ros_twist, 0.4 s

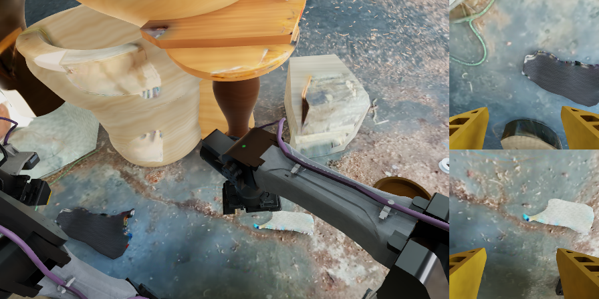R 224 6 143, 8 -4 -100, 8 -100 4, 69. L 217 547 171, 7 11 -99, 7 -99 -11, 70. Camera -4 13 712, 56 9 -82, 5 -100 -8

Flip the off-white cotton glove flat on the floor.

right_twist: {linear: {x: -0.001, y: 0.003, z: -0.001}, angular: {x: 0.00, y: -0.01, z: 0.00}}
right_gripper: {position: 0.070}
left_twist: {linear: {x: 0.000, y: 0.000, z: 0.000}, angular: {x: 0.00, y: 0.00, z: 0.00}}
left_gripper: {position: 0.070}
